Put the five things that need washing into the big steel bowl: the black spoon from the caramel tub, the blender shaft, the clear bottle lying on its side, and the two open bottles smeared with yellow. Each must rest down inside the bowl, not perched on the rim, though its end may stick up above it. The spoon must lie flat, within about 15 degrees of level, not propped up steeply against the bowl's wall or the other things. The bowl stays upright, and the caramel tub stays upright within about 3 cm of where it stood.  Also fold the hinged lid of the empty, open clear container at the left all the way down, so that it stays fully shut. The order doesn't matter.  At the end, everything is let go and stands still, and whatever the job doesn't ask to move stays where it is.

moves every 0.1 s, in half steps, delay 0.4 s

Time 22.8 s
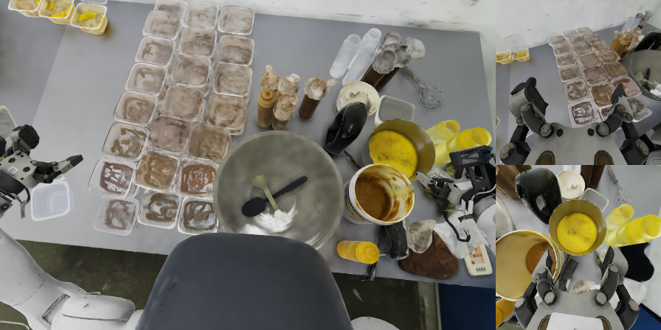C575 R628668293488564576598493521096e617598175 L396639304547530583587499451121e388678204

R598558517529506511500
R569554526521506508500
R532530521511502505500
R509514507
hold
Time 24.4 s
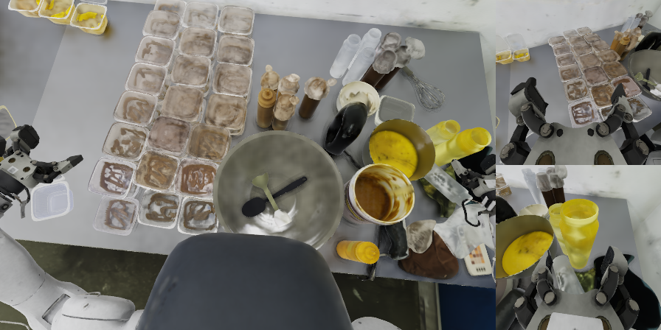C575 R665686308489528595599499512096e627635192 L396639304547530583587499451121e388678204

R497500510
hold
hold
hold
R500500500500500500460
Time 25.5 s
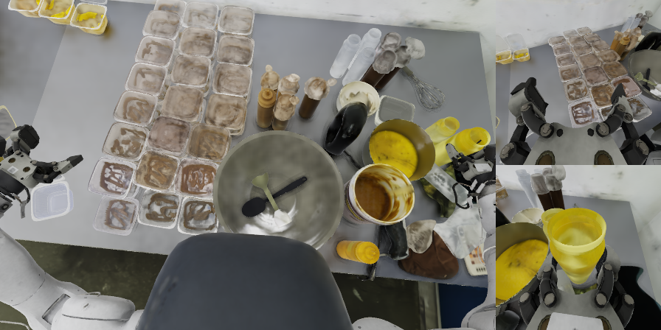C575 R664689319489527596599500512076e626643200 L396639304547530583587499451121e388678204

R508458501504500498490
R519418492507498489490
R526400482504498482490
R529388461499498472490
R523390446493496465490
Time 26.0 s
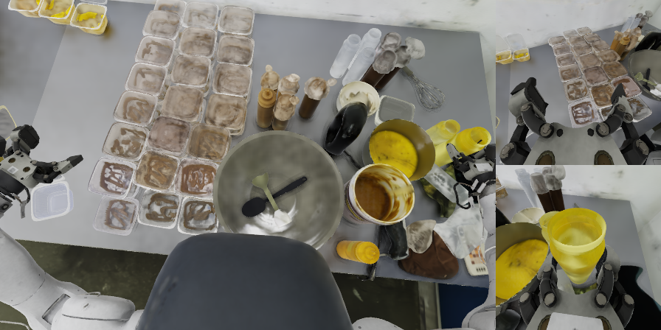C575 R664687319489527596599500512076e626641199 L396639304547530583587499451121e388678204

R505414445487496469490
R490432455486498477490
R486468475491498489490
R495484490
hold
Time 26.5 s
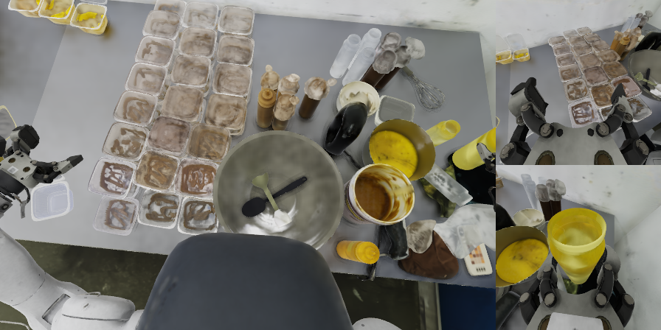C575 R669665311492531595597480515076e627630190 L396639304547530583587499451121e388678204

hold
hold
hold
R484494495494502499490
R469488489490502497490
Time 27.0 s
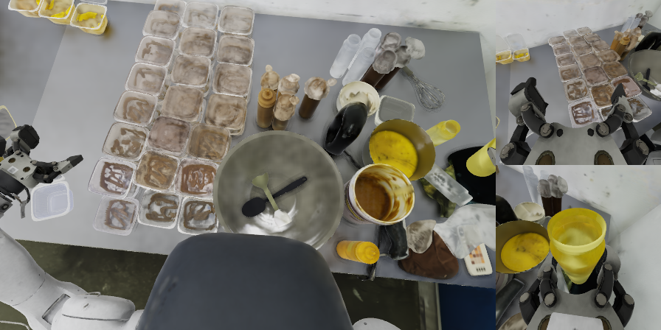C575 R668658307493536593595473517076e626623183 L396639304547530583587499451121e388678204

R436472478480500496490
R415460468469500493490
R390446466465498489490
R382444465463500489490
R375450467461500490490
R373454469461498488490
R371462476461498490490
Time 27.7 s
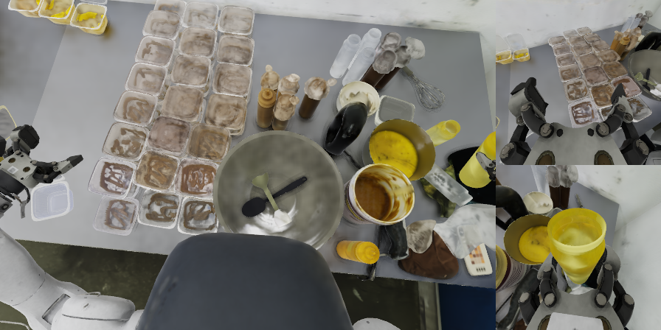C575 R654655301497554584595474520076e624615177 L396639304547530583587499451121e388678204

R368470480459500490490
R362484488459498492490
R361496491459498494490
R367514490459500492490
R371520492461502490490e417370586
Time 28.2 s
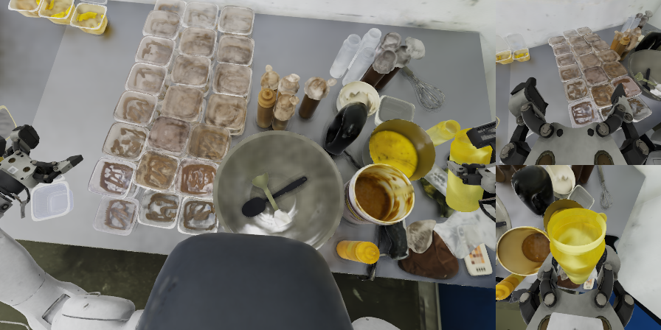C575 R624644293505580559593475526076e620604178 L396639304547530583587499451121e388678204

R373530496463502489490e408390595
R377534499465502489490
R378544503467502491490
R380550507469500493490
R382560509473500494490
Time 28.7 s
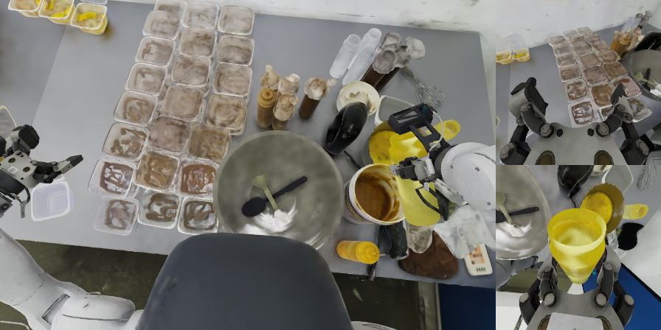C575 R590644290508595529593482532076e610583197 L396639304547530583587499451121e388678204

R384566511475500494490e399490604
R390578510478498496490e399504600
R401584513480496496490
R412600508482494496490
R418608507486494497490
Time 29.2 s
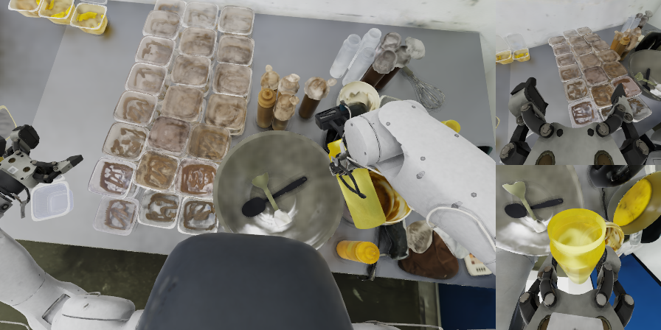C575 R560656290513599503594487533076e589572223 L396639304547530583587499451121e388678204

R434620502490492499490
R448626501492490501490
R467626495494490501490
R482624496496492500490
R493596495
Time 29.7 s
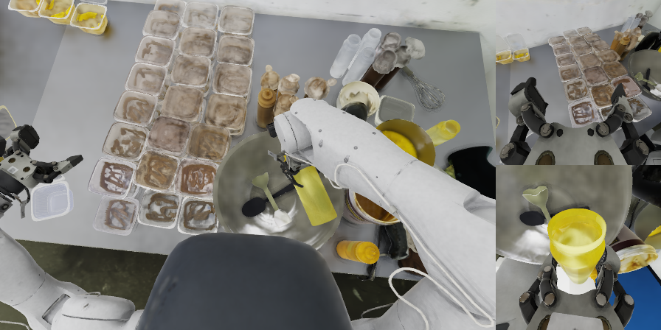C575 R537679293515598489592490538076e570579245 L396639304547530583587499451121e388678204

R500568496
R500544500
R502534500
R502518502
R502506502
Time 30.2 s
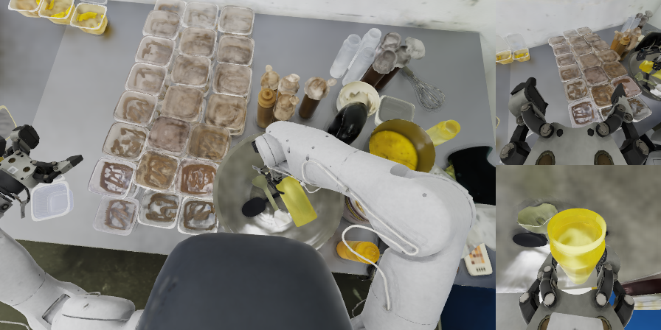C575 R531706293515598487590492544076e563593257 L396639304547530583587499451121e388678204

hold
hold
hold
R500500502500500500514
R500498502500500500512
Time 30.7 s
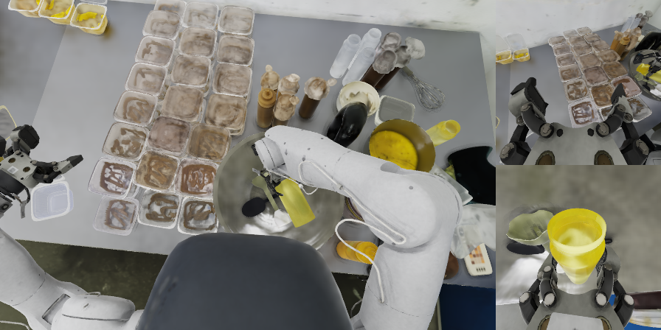C575 R531712292515598487590492544076e563597259 L396639304547530583587499451121e388678204

R500498502500500500510
R500498500
R500478500
R500460500502500502500
R510426501511502505500
R524400498517504507500
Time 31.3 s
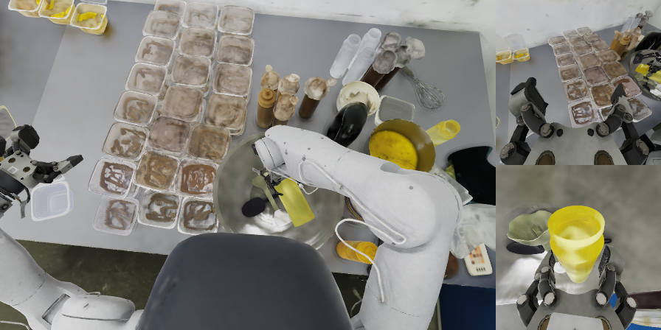C575 R531712293515598487590492543086e563596259 L396639304547530583587499451121e388678204

R554388501527506508500
R577390503535506509500
R601404505537508509500
R611416510535510509500
R622434511535512511500e616494381
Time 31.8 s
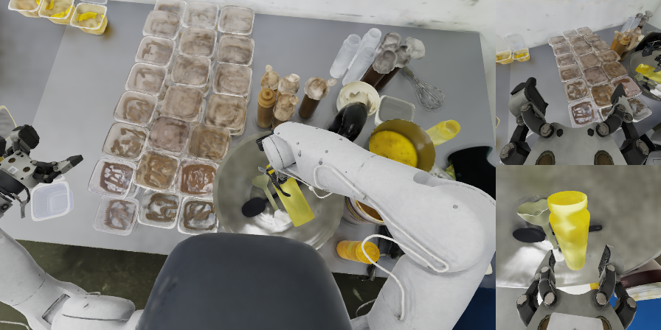C575 R535696293513599495590490541086e570587250 L396639304547530583587499451121e388678204

R622442513537512511500e614514379
R623454509535512513500
R625460511535512515500
R629470508537514515500
R627476508538514517500
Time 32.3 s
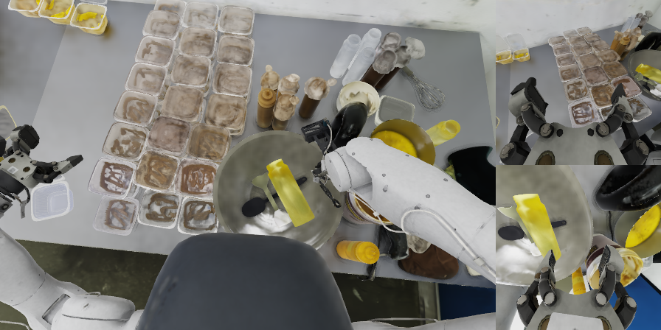C575 R561676296508596526594484532086e595576223 L396639304547530583587499451121e388678204

R625488509538514517500
R630492512540514516500e543588400
R632502512540514516500e525570419
R630508516542516516500
R634522514539516512500
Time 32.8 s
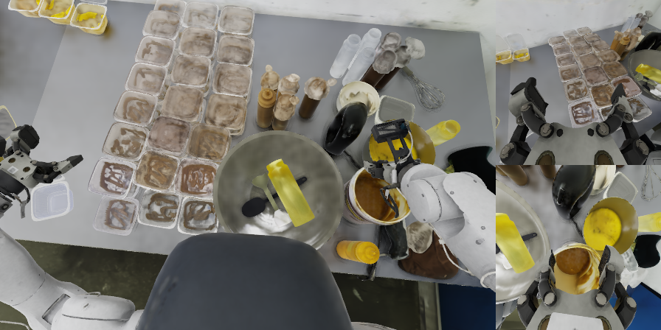C575 R594668299503583555597485517086e615589195 L396639304547530583587499451121e388678204

R634534512539516510500
R630552514537516511500
R624562517535514511500
R593560524527510508500
R565556528516508505500
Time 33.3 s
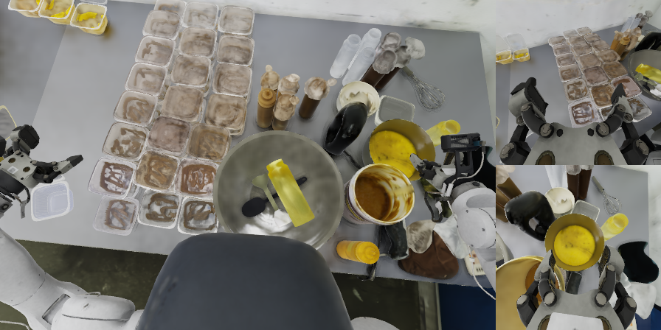C575 R627669304502558582600493502086e621603180 L396639304547530583587499451121e388678204

R526532522509504505500
R507514507
R496500502
hold
hold
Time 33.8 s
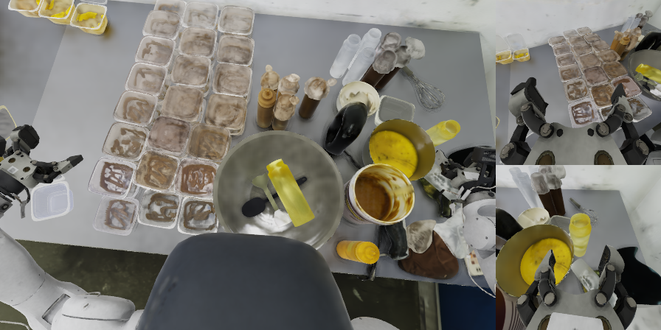C575 R651681309508537593600499492086e626617184 L396639304547530583587499451121e388678204

R500506518498498500500
R503510534494498501500
R505516552492500501500
R504516564492500503500
R502520568
R502518568
R499518554
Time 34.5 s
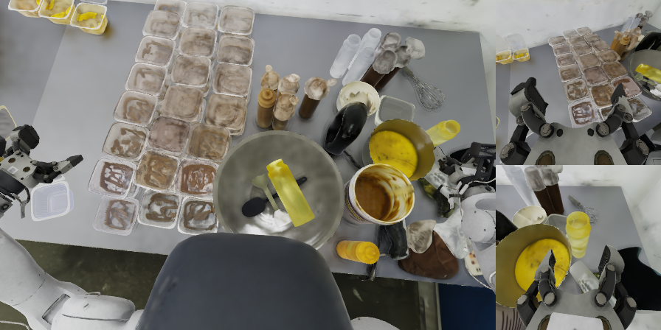C575 R652684313508540591600499492086e627624188 L396639304547530583587499451121e388678204

R498512542
R498504524
R499498510
R500496502
hold
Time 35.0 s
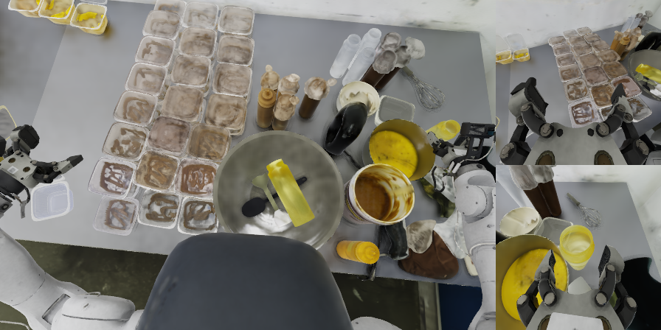C575 R653689327507543590600500492086e626641197 L396639304547530583587499451121e388678204

hold
R500498502500500498460
R500498502500500498460
R500498500500502500460
R500500500500502500460
R498500500500500500460
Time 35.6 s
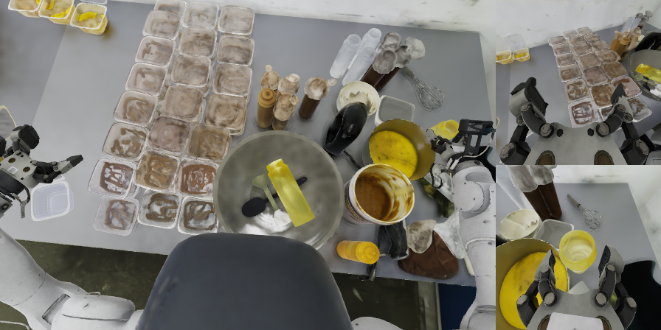C575 R653690329507542590600500492080e626644199 L396639304547530583587499451121e388678204

R500500500500500500460
R506482503500500498490
R511464505499500494490
R523430514501498486490
R532410519498498478490
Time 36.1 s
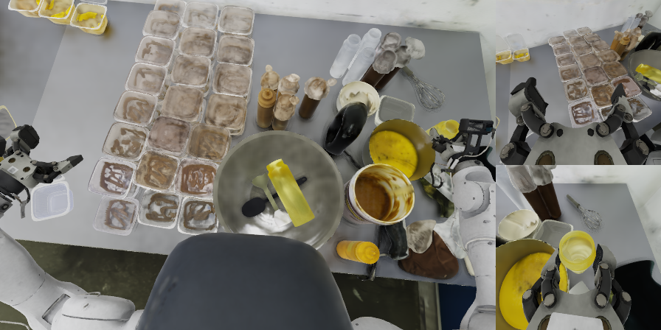C575 R653689329508542590600500491063e626643199 L396639304547530583587499451121e388678204

R532394525495498470490
R525392528489496465490
R508410523489496473490
R494428519492498481490
R491464511495498490490
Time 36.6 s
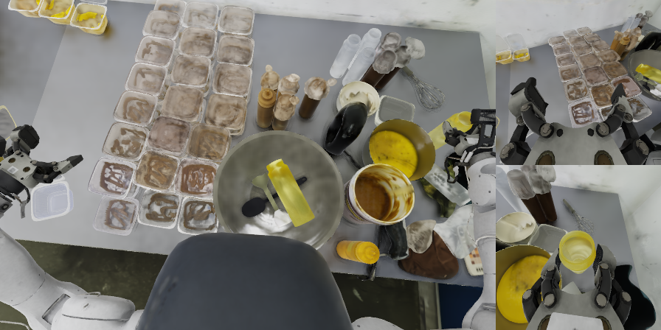C575 R658677331512545589599487493063e626642200 L396639304547530583587499451121e388678204

R489484509
hold
hold
hold
R486492497492500497490
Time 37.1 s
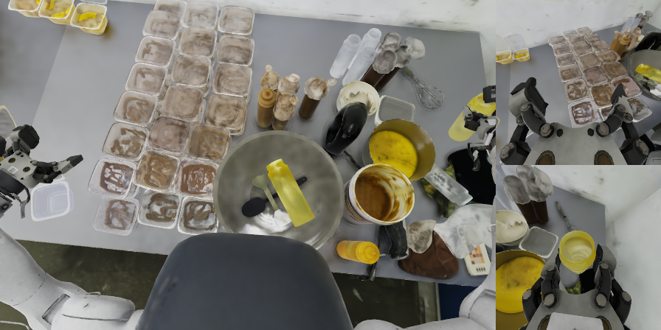C575 R659661335518549585595468498063e625642206 L396639304547530583587499451121e388678204

R473480494485500493490
R435454492477496488490
R411442488466494483490
R382430489464492483490
R370432488465492485490
R362444486467492487490
